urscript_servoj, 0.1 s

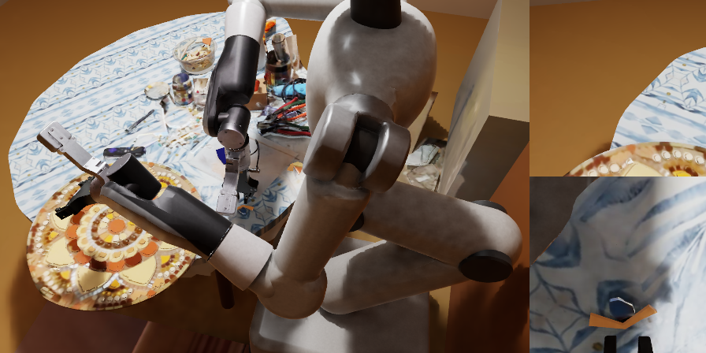R joints 81 7 -113 -100 82 68 -6, 244 36 47, -1 0 -100, 99 10 -1, 15. L joints -16 18 7 -103 -27 61 8, 563 227 184, 79 -11 -60, -14 -99 -1, 69. Camera 15 655 924, 17 -62 -77, -97 -26 0
servoj([1.4158, 0.1217, -1.9686, -1.7514, 1.4260, 1.1881, -0.1112]) # right
rq_move(201) # right
servoj([-0.2765, 0.3216, 0.1264, -1.7951, -0.4770, 1.0729, 0.1403]) # left
rq_move(0) # left

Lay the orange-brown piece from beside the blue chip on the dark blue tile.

servoj([1.4014, 0.1256, -1.9592, -1.7298, 1.7570, 1.1574, -0.4239]) # right
rq_move(203) # right
